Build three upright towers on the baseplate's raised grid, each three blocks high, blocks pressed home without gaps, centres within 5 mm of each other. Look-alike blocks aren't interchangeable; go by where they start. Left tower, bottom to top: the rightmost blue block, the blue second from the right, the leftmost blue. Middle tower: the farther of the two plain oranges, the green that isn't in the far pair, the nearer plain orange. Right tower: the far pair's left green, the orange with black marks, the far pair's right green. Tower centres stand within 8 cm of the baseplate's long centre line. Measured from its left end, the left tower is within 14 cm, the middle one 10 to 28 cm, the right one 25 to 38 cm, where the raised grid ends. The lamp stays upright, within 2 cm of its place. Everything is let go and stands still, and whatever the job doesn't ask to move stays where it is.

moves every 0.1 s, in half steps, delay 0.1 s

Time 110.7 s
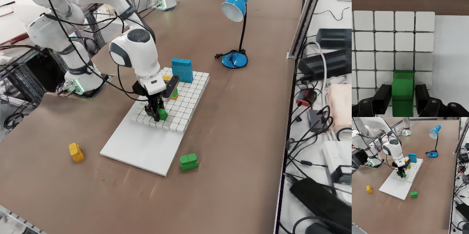C549 R461669399499600499465499406041e392520452

R500432500502502499517
R497394502502502499512
R476388498503506500512
R456396495503510500500
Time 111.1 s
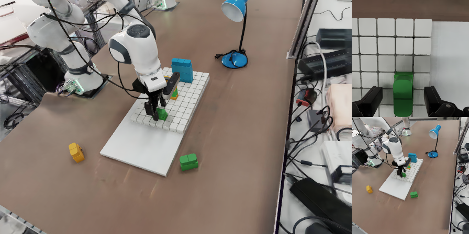C549 R463663398500600499465499406062e389518453

R412430478501518502500
R374462464501526502500
R339484455501534502500
R321492451501540502500
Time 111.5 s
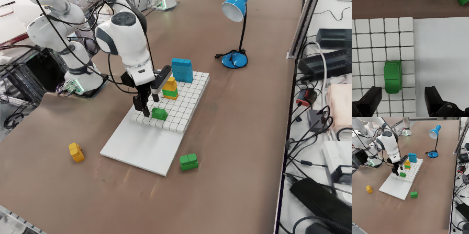C549 R453653392501600499458500409063e380514456

R319488450500542500500
R323486452499542498500
R327484454500542497500
R331484456500542497500
